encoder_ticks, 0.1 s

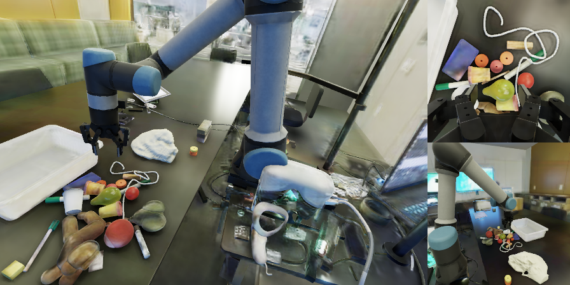R joints -172 -77 120 -133 -86 76, 457 212 167, -1 6 -100, -93 -37 -2, 58. Camera 39 666 592, 15 -84 -53, -95 -27 15
86,1169,3416,535,1065,2912,58

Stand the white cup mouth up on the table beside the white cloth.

128,1231,3342,547,1088,2744,58
